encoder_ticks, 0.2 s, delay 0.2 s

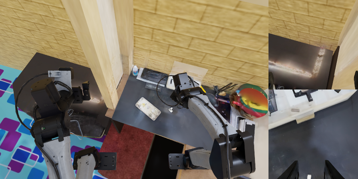R joints 13 83 53 -42 15 47, 302 -206 76, 34 -19 -92, -59 -81 -5, 32. L joints 18 52 65 -48 15 9, 274 271 299, 83 -1 -55, 0 -100 1, 98. Camera -12 33 868, 42 1 -91, 0 -100 -1
2193,2991,2646,1568,2215,2584,32,2249,2637,2785,1500,2219,2152,98

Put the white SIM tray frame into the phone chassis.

2234,3003,2679,1489,2134,2729,32,2249,2637,2785,1500,2219,2152,98
